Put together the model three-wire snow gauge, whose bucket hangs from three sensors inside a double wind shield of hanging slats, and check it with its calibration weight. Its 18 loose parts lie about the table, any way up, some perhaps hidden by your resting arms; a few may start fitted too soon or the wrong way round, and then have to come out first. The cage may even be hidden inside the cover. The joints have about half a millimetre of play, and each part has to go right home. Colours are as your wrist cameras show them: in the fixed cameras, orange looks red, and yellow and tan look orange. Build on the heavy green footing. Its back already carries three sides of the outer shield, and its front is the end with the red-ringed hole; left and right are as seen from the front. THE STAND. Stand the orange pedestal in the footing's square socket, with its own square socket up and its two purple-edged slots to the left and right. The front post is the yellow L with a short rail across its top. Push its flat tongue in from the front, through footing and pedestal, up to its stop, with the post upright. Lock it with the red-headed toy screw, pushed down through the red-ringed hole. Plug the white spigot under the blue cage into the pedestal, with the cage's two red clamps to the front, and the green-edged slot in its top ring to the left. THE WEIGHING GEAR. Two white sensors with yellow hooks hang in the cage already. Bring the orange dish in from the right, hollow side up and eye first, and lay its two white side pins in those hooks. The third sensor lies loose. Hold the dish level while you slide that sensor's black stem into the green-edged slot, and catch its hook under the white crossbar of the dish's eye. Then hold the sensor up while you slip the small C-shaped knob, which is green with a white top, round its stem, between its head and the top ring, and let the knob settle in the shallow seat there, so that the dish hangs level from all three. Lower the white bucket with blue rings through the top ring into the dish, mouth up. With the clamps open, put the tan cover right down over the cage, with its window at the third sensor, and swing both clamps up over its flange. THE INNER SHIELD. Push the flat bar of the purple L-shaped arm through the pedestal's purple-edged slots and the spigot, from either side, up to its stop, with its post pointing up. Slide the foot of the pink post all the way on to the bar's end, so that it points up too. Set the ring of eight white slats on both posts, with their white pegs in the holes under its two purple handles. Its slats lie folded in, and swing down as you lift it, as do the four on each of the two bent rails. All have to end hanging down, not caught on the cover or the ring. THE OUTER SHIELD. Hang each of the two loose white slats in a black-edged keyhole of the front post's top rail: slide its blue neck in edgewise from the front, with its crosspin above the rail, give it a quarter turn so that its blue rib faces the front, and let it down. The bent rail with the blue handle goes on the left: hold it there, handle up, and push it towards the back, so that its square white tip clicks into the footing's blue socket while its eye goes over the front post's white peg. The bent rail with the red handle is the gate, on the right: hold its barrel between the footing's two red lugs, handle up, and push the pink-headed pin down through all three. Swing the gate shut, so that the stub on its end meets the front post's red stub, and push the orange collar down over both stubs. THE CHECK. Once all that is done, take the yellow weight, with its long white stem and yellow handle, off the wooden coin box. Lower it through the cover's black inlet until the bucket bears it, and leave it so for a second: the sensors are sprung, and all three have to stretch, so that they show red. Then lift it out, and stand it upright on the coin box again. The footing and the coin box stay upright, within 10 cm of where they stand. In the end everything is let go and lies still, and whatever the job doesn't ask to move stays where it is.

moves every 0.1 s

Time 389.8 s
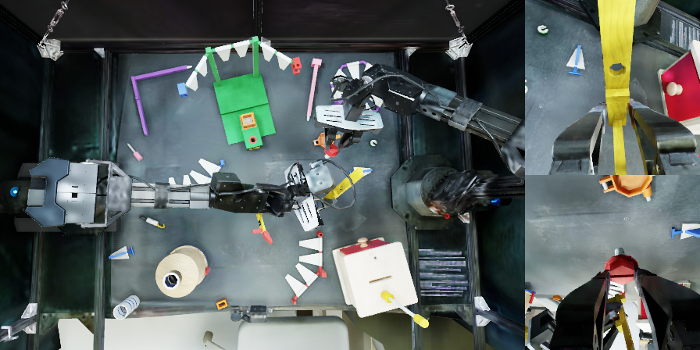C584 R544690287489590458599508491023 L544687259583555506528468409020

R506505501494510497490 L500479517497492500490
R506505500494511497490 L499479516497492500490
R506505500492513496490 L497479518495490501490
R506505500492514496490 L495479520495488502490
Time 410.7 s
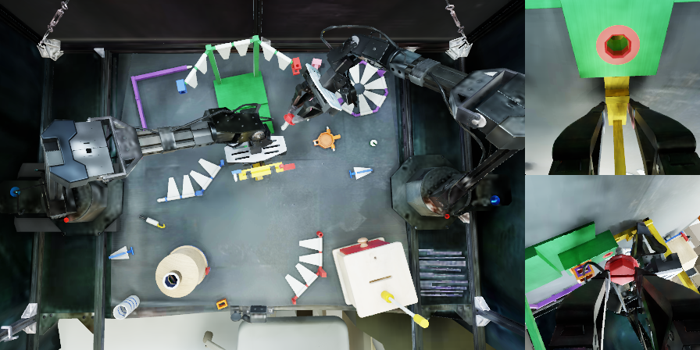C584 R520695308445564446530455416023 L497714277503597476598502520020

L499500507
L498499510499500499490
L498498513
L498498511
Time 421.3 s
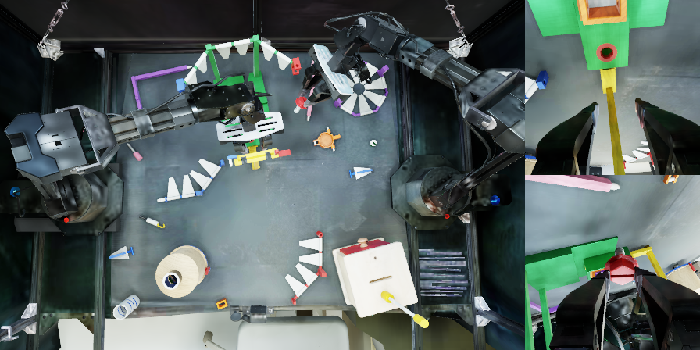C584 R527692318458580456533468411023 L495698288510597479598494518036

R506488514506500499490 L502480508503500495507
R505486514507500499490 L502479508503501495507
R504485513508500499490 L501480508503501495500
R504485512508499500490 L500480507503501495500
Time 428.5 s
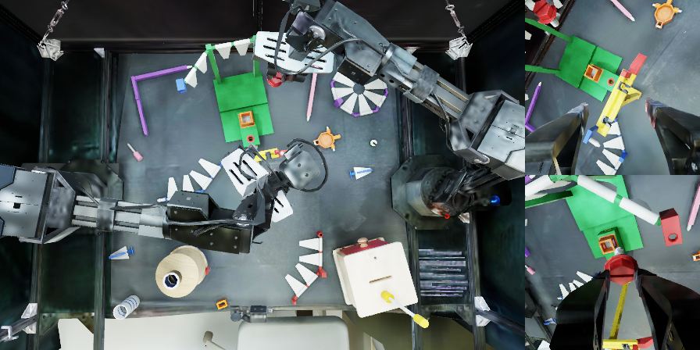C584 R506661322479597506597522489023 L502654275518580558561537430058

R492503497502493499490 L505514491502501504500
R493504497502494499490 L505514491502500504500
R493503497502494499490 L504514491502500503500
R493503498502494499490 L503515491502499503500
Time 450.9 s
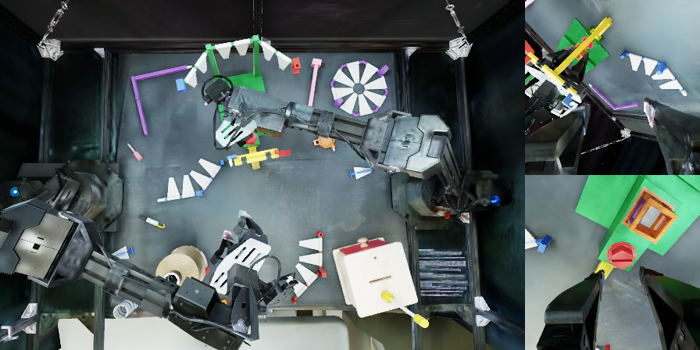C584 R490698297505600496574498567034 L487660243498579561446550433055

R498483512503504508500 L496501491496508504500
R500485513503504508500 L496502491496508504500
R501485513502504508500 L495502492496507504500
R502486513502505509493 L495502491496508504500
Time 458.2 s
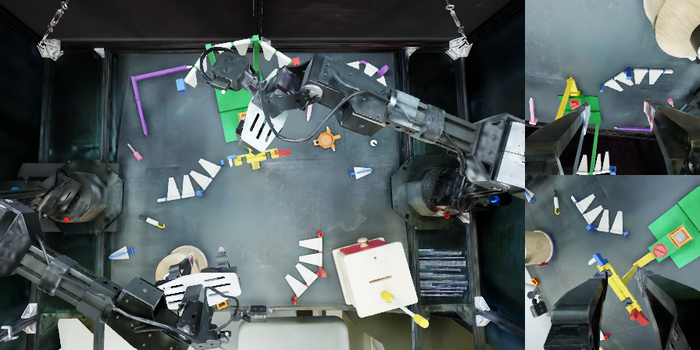C584 R488648287453588492539529587028 L472664226501595532402508480055

R493491477501494504500 L495497496497504500500
R493491477501494504500 L495497496497505501500
R493491477500495504500 L495496496497505501500
R493491477500495504500 L495497496497505501500
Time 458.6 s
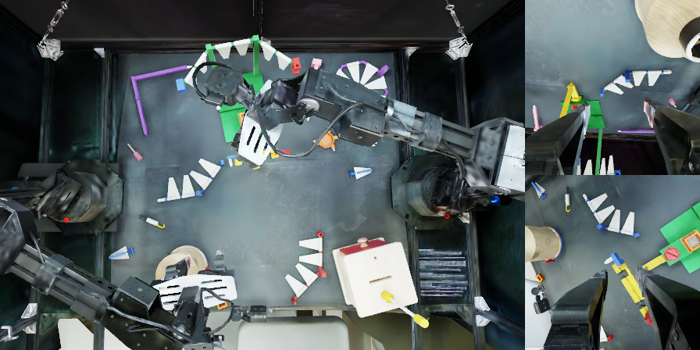C584 R485647281451586489533530589028 L470664224501596529401505486055

R493491477500495504500 L495497496497505500500
R495492483501496504500 L496497498498503500500
R496492483501496504500 L496496497497503500500
R496493481500496503500 L496497497497504500500
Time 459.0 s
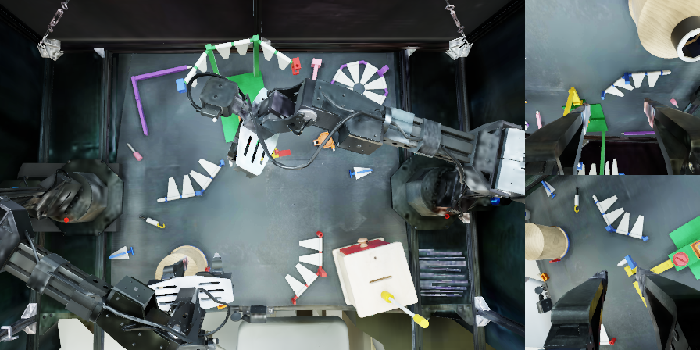C584 R483646277448585488529531591028 L469664223501596527401504491055

R496493477500495503500 L495497497497505500500
R496493475500495503500 L494497496497505501500
R495493476500495504500 L494497496497505501500
R495493477500495504500 L495497496497504501500
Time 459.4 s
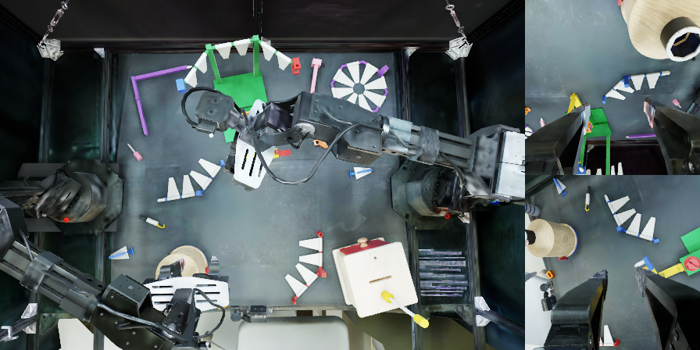C584 R481645271447584486525531592028 L467664222501597525400502496055

R496493477500495504500 L495497496497504500500
R496495477500495503500 L494497496497505501500
R498495481500496502500 L496498497498503500500
R499496481500496502500 L496498497498503500500
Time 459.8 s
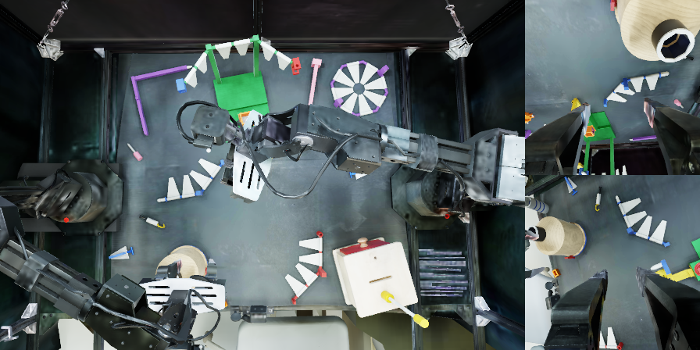C584 R480644266445582483519532593028 L466664221501597522400501501055

R498496480500496503500 L496498496497504500500
R498496478500496503500 L494498496497505501500
R498496476500495503500 L494497496497505501500
R499496475499495503500 L494498496497505501500
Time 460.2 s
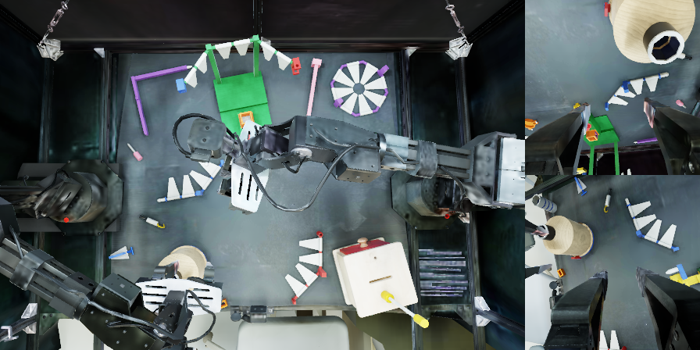C584 R478644261444581482515532593028 L464664220501598520400500506055

R499495476500495503500 L494498496497505500500
R499496476500495503500 L494498495497505500500
R499495476500495503500 L495498495497505501500
R501496481499496502500 L496498497497503501500
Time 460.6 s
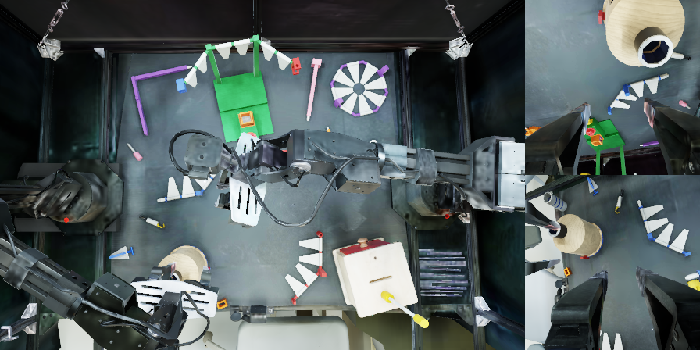C584 R477643255442579478509533594028 L462664218501598517401499513055

R501497481499496502500 L496498498497503500500
R501497480500496502500 L495498497497504500500
R501496476500496502500 L494498496497505500500
R501496474500495502500 L494499495497505501500
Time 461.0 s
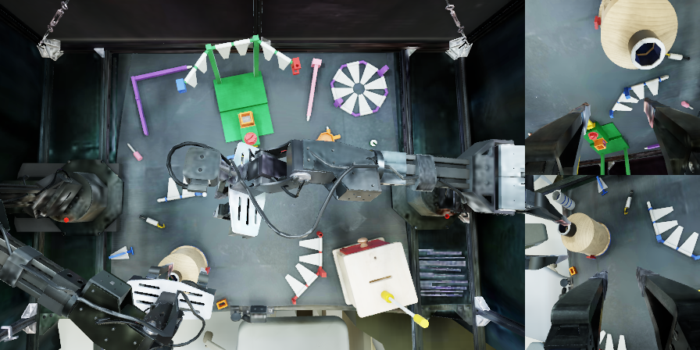C584 R476642250441577476505533594028 L461664217501599515402498518055

R501496476499496503500 L494499495497505501500
R500496477499496503500 L494498496497505501500
R501496477499496503500 L494498496497505501500
R501495476500495503500 L494498495497505500500
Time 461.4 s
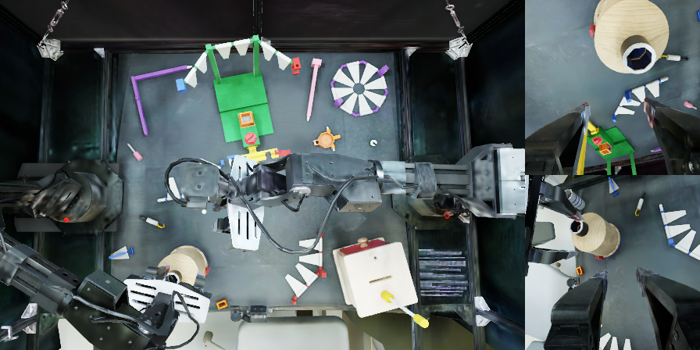C584 R475642244440575473501534594028 L459664216500599512403497524055

R502497481500496502500 L496499497497503500500
R502496481500496502500 L495499496497503500500
R503496480499496502500 L495499496497504501500
R503496477499496502500 L494499496497505501500
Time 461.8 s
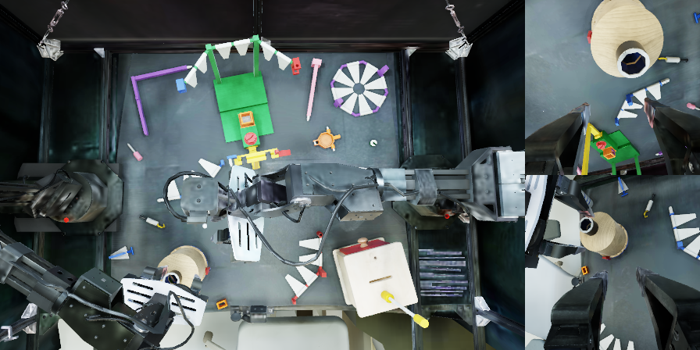C584 R475641239440574471497534594028 L458664215500600510404498529055

R503496475499495503500 L494499495497505501500
R503496475499495503500 L494499495497505501500
R503496476499496503500 L494499495497505500500
R503496476500496502500 L494499496497504500500
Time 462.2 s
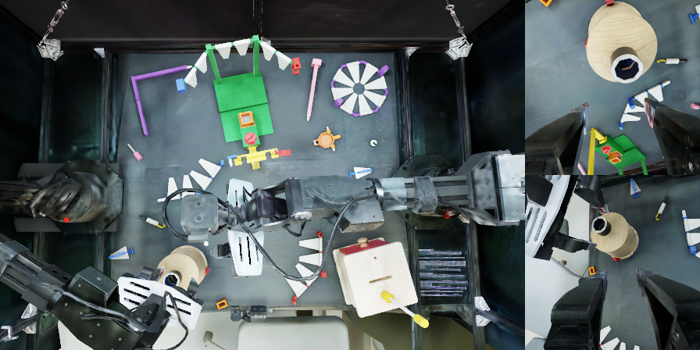C584 R475641233439572468492535593028 L456664214500600507406498535055

R504496476500495502500 L493499495497505501500
R504496481500496502500 L495499496498503501500
R503496481499497502500 L495499496497503500500
R503495480499497502500 L495499497497504500500
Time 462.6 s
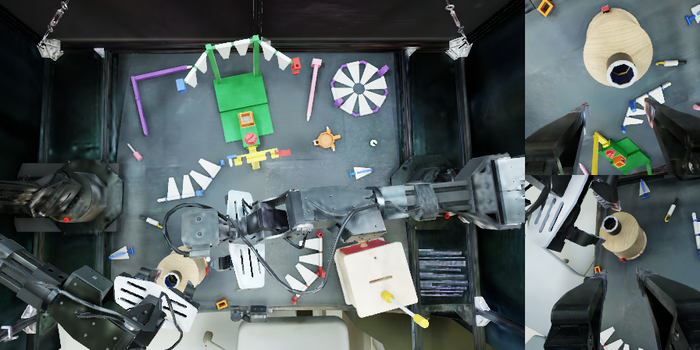C584 R475640228439571466488534593028 L454664213500600505408498539055

R504495477499496503500 L494499496497505500500
R505496475499495503500 L493500495497505501500
R505496476499495503500 L493499495497505501500
R505496476499496502500 L494499495497505501500
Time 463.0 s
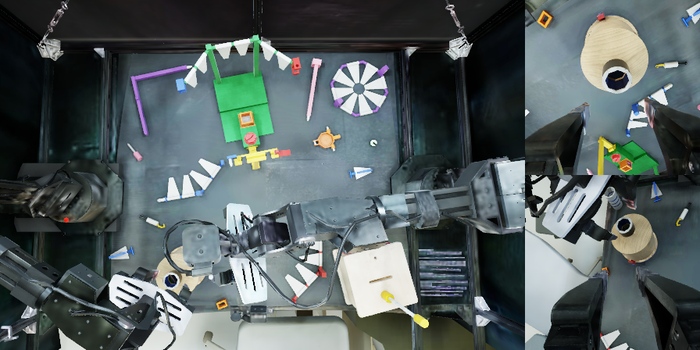C584 R475639222438569463483535592028 L452664211499600502411499545055

R506496476499496502500 L493500495497505501500
R505496476499496502500 L493500495496505501500
R505497482499497502500 L495500497497503501500
R505497482499497502500 L498499498
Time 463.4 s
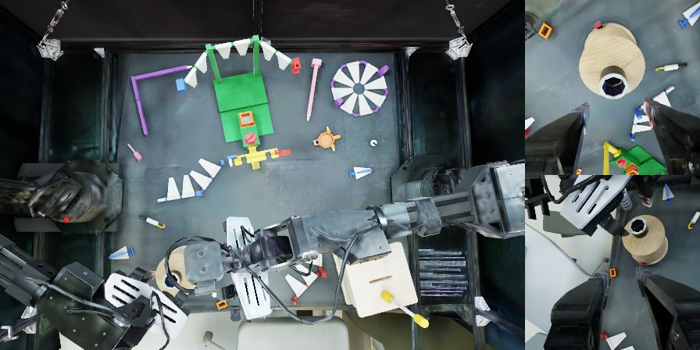C584 R476638217438567460479535591028 L450664210499600499413499549055

R506497481499496502500
R507496478499495502500
R507497476499496502500
R508497476499496502500
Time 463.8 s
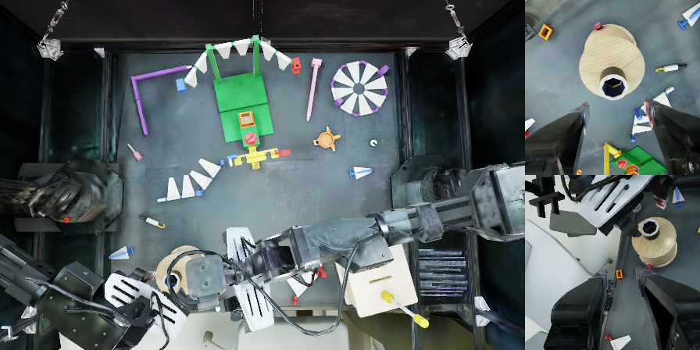C584 R477637211438565457475535590028 L450664210498600499413499550055

R507497476499496502500
R507496477499496502500
R507497477499495502500
R507497482499496502500
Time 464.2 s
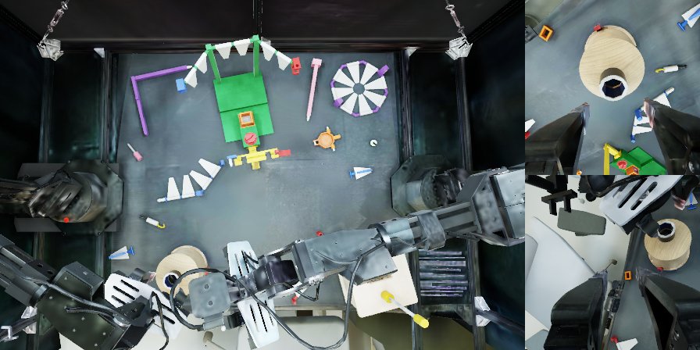C584 R478637205438564454471536589028 L450664210498600498413499550055

R507498482499497502500
R507498480499497502500
R509497478499496502500
R510496477499495502500
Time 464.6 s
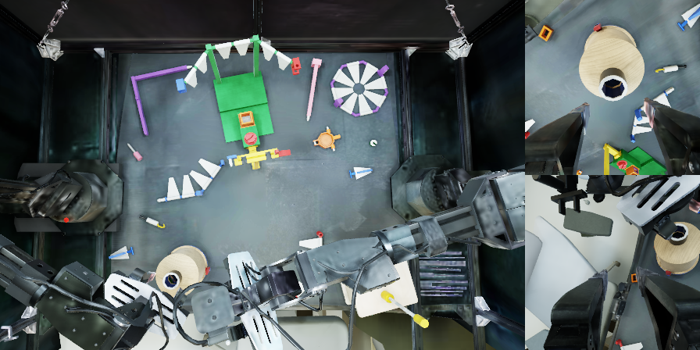C584 R479636201438562452467536588028 L450664210498600498413499550055

R510497477499496502500
R509497478499496502500
R510496477499496502500
R510497477499496502500
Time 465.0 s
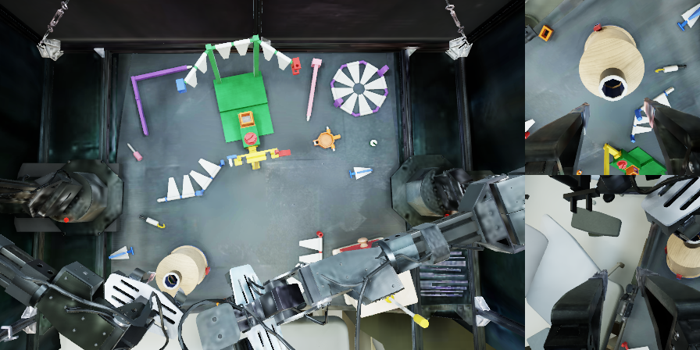C584 R480635195438560449463536586028 L450664210498600498413499550055

R508497483499497501500
R507500482499497501500
R505502482498497502500
R504503479498497503500
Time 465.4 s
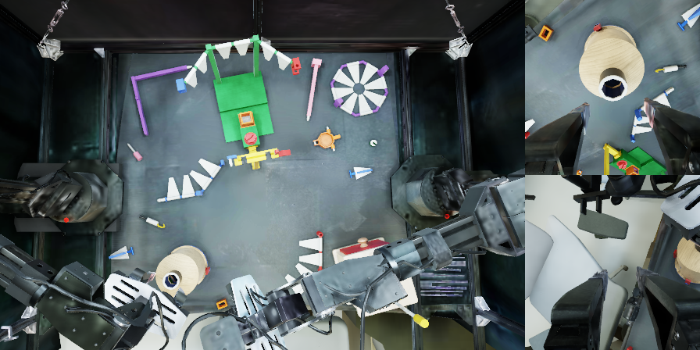C584 R481634191438557447460536584028 L450664210498600498413499550055

R504506477498498502500
R504509476498498502500
R504509476498497502500
R504509477498497502500
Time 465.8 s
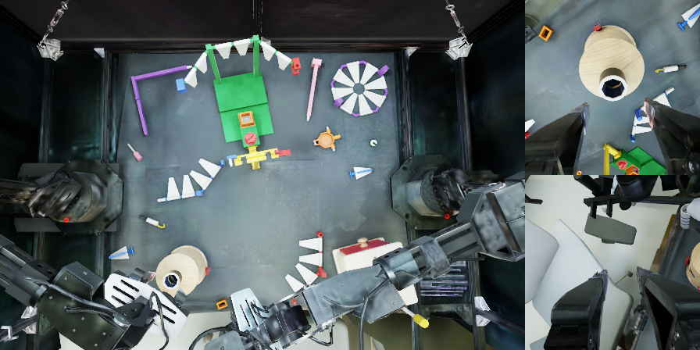C584 R481635184437553444457536583028 L450664210498600498413499550055

R504509479499498502500
R501511483499499502500
R499516485498500502500
R497517488498501502500
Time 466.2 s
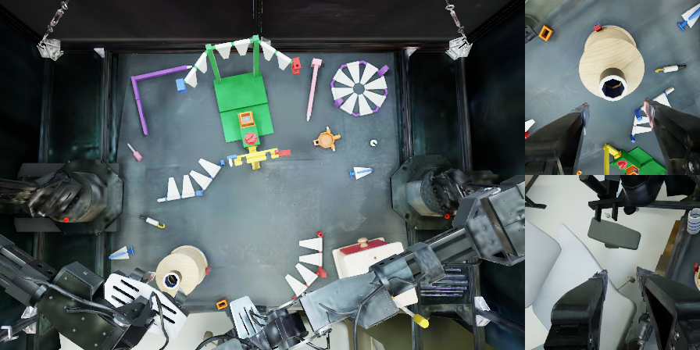C584 R480638180435550443456537582028 L450664210498600498413499550055

R496518489498502502500
R496517489498502502500
R497517487498501502500
R497517487498501502500
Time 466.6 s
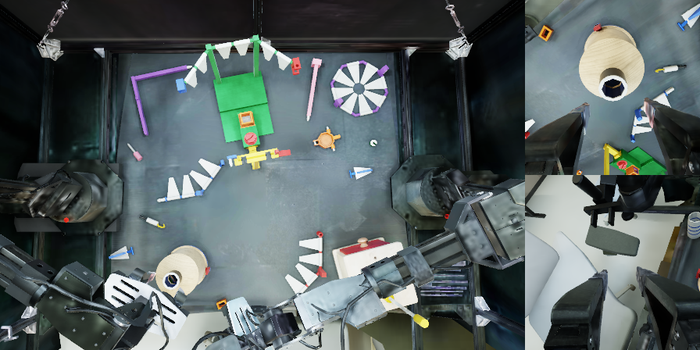C584 R477643179431546444458537583028 L450664210498600498413499550055

R497517488498502502500
R497518491499502501500
R498519493500503501500
R498519495500503502500
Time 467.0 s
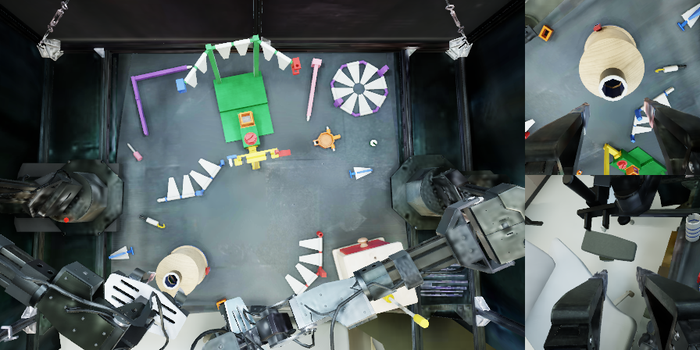C584 R474648178427543446460537584028 L450664210498600498413499550055

R498519494500503502500
R499518494499503502500
R499519494500503502500
R499519495500503502500
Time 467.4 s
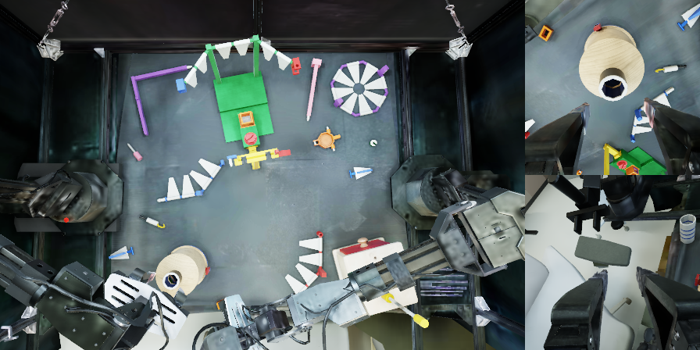C584 R471653178423540450463536586028 L450664210498600498413499550055

R498519494500503502500
R501514494
R502514496500502500500
R502515497501503501500
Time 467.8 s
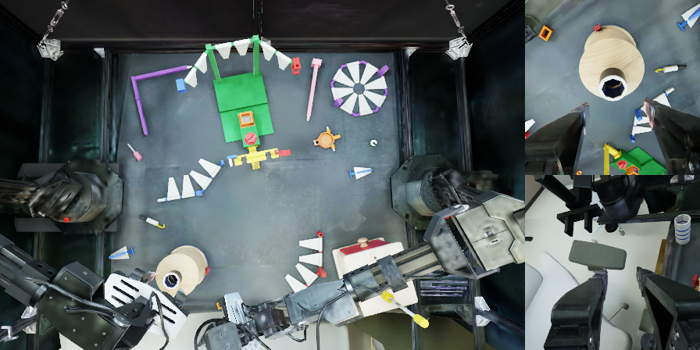C584 R469657178420538453466536587028 L450664210498600498413499550055

R502519499501504501500
R502519498501504502500
R502519498502504502500
R502519498502504501500
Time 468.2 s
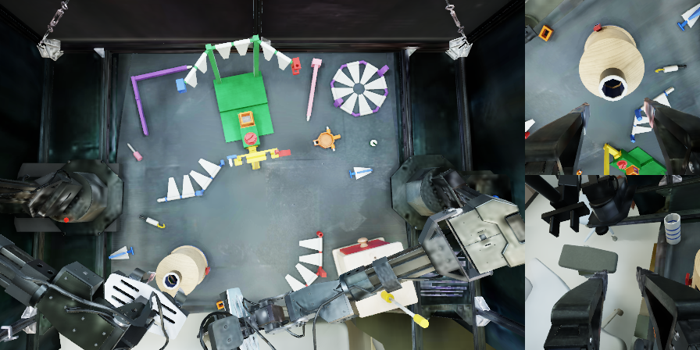C584 R467663180417536458470534589028 L450664210498600498413499550055

R502519498502504501500
R502519499501505500500
R504514497500503500500
R505514498500503500500
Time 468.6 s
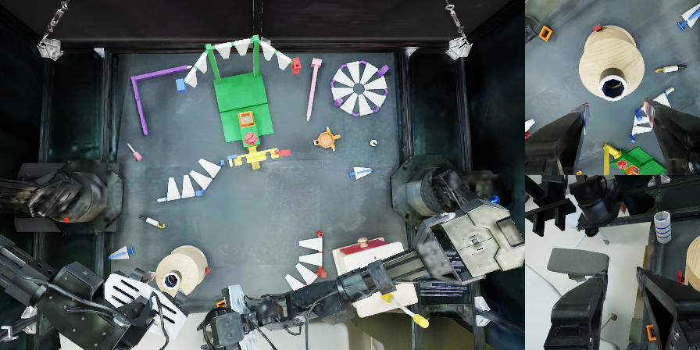C584 R466667181414535464475532591028 L450664210498600498413499550055

R505515501502503501500
R505517502502504501500
R506518502503504501500
R505518502503504501500
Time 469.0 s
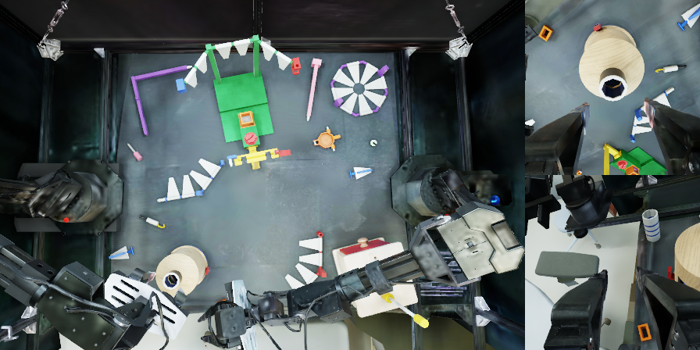C584 R466672184411534470480530593028 L450664210498600498413499550055

R505518502503503501500
R505519503503504501500
R505516502502503501500
R507515501503503501500
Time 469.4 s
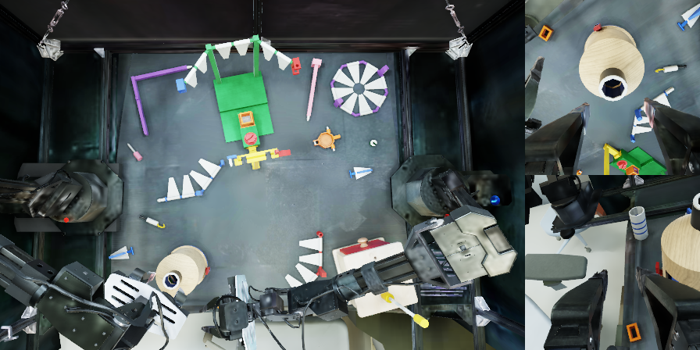C584 R465677187409533477485527595028 L450664210498600498413499550055

R508516502504503501500
R508516504504504501500
R508516504504504501500
R508517505504504501500
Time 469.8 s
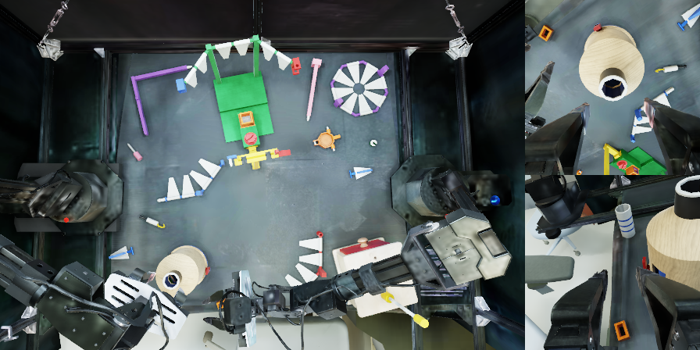C584 R465681190407532483490523597028 L450664210498600498413499550055

R508517504504504501500
R508516505504504501500
R508513501503502500500
R509511502504502500500
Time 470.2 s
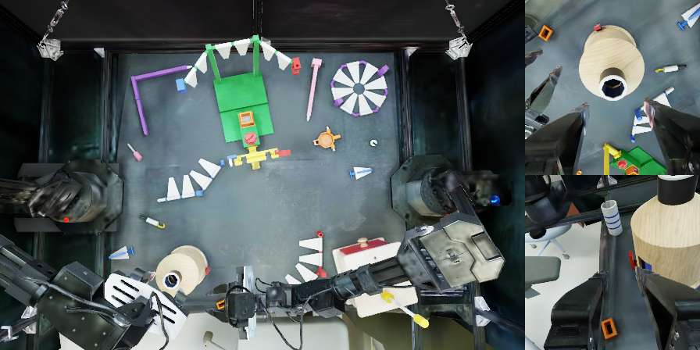C584 R466686194406531491497519598028 L450664210498600498413499550055

R510513504505502501500
R510514505505503501500
R510514506505503501500
R511514505505503501500
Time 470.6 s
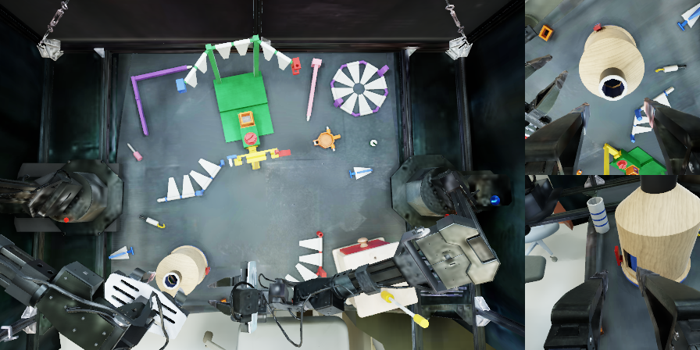C584 R467690198405530497502514599028 L450664210498600498413499550055

R511513504505503501500
R510513504505503500500
R509509501503501500500
R509509501503501500500
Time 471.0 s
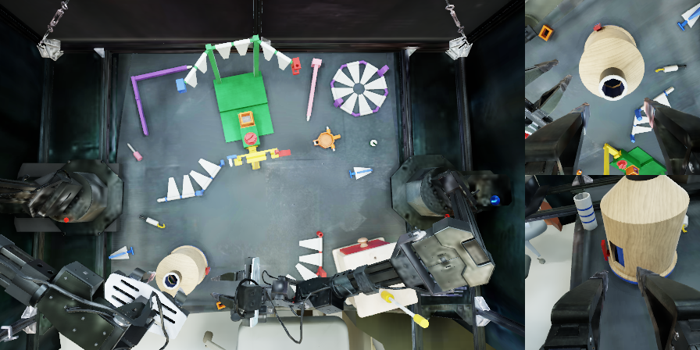C584 R468693201404529503506510599028 L450664210498600498413499550055

R509508501504501500500
R510509501504501500500
R510507500503501500500
R510507500503501500500
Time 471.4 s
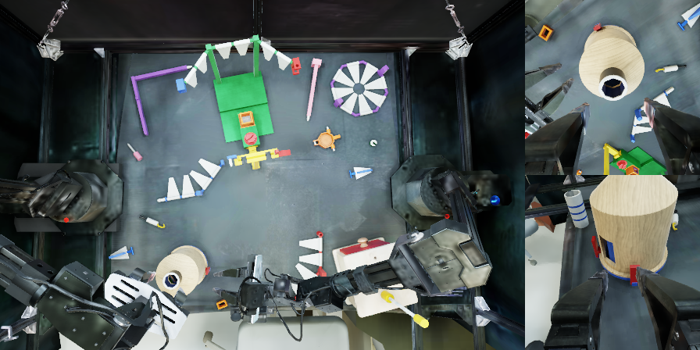C584 R469695203404528507510507599028 L450664210498600498413499550055

R509507500503500500500
R509507499503500500500
R509506498
R508506498503500500500
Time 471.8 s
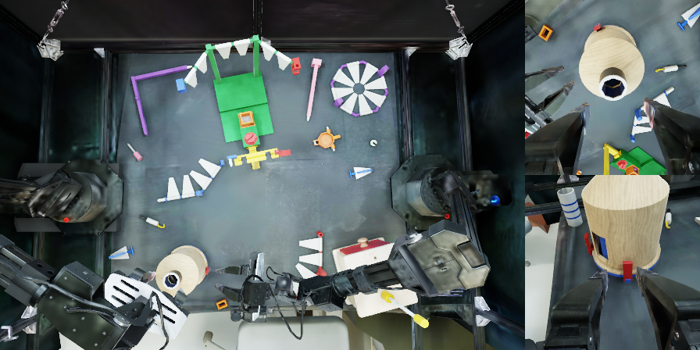C584 R470697205404527510512505599028 L450664210498600498413499550055

R508505497
R508505498502500500500
R508505498503500500500
R508505498
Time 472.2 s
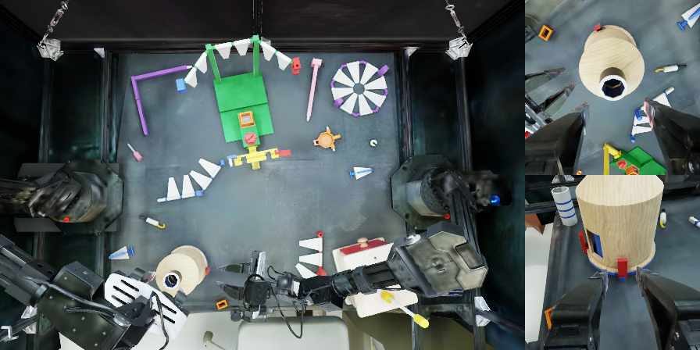C584 R471697206404527513514503599028 L450664210498600498413499550055

R508505498
R508506498502499500500
R508505499503500500500
R508505499
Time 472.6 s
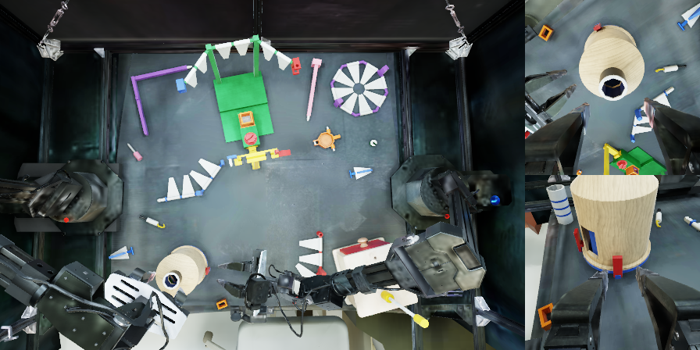C584 R471698208405526515515501599028 L450664210498600498413499550055

R508505497
R508505496
R507503495
R506503495
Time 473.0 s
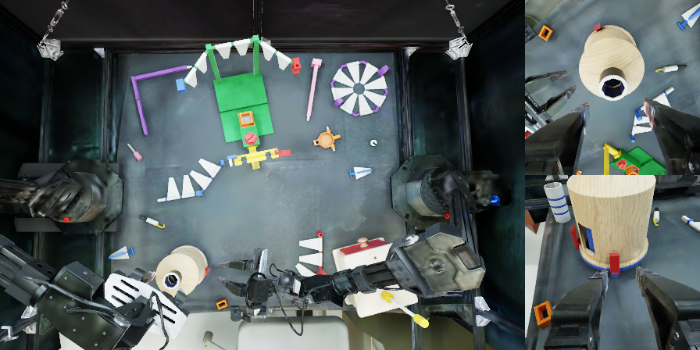C584 R472699208405526515516500599028 L450664210498600498413499550055

R506502494
R506502494
R505501495
R503500497
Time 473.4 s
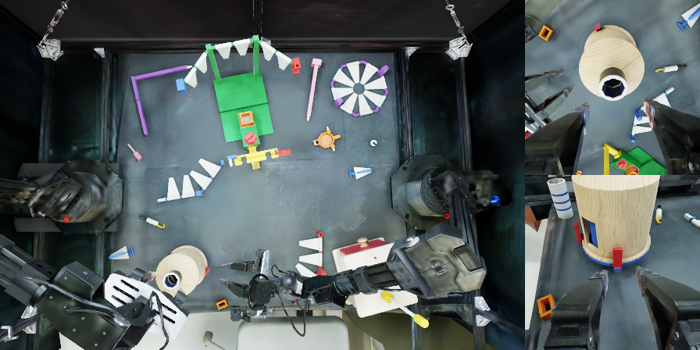C584 R473700207405526514514499599028 L450664210498600498413499550055

hold
R500498500
R500498500
R500498500
R500498499
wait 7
R499498500
R499498500
R499498500
R499498500
R499498500
R496499500500501500500 L500505499
R492501501 L500510499
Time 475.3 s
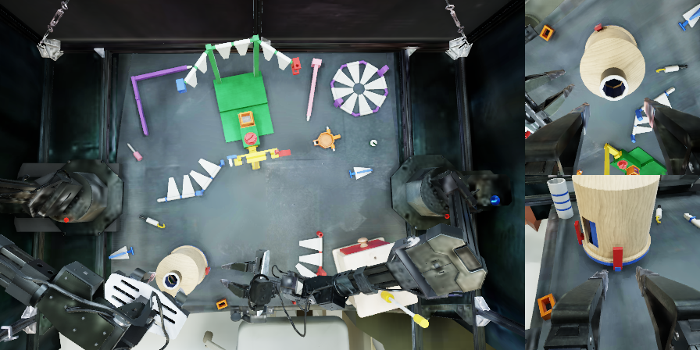C584 R473699207405526514514500599028 L450665210499600498413500550055

R490502501 L500513499
R490505502 L499514499
R491510504 L499514499
R492511505502501499500 L499514499
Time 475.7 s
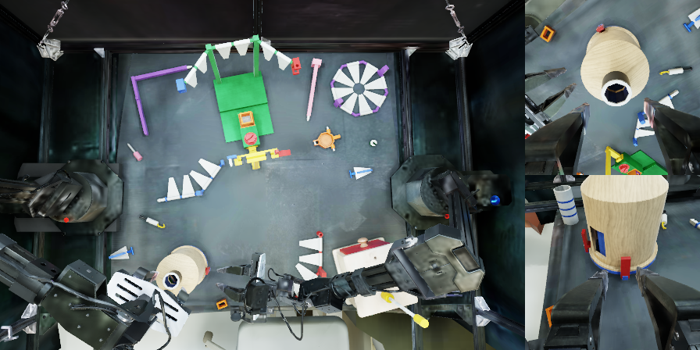C584 R471698205404525513514501599028 L451667210500600497413501550055

R492512506 L499513499
R493510507 L498511500
R493510507 L498511500
R493510507 L498512500
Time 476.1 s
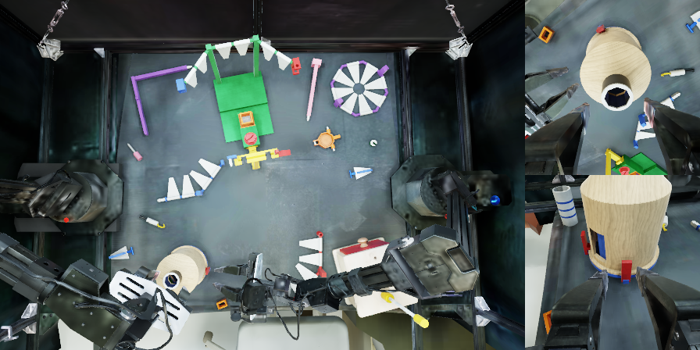C584 R469698205404525513514500599028 L451670209500600497413501549055

R493510507 L498512500
R493511507 L499511499
R493511507 L498511499
R493510506 L498511500
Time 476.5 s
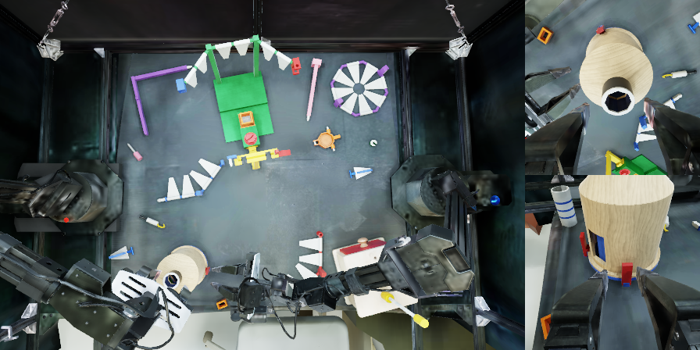C584 R467699205404525514514500599028 L451671209500600497413501549055

R494510507 L498510500
R495510506 L498509500
R494510506 L498509500
R494510506 L498510500
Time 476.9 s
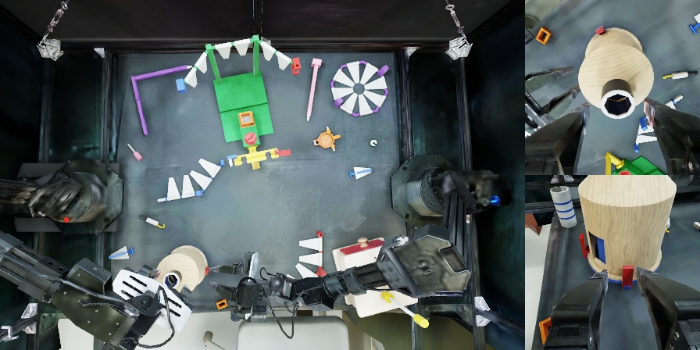C584 R466699205404525514514500599028 L451673209500600497413501549055

R494509506 L498511500
R494510507 L498511500
R494510507 L498511500
R495510507 L498510500
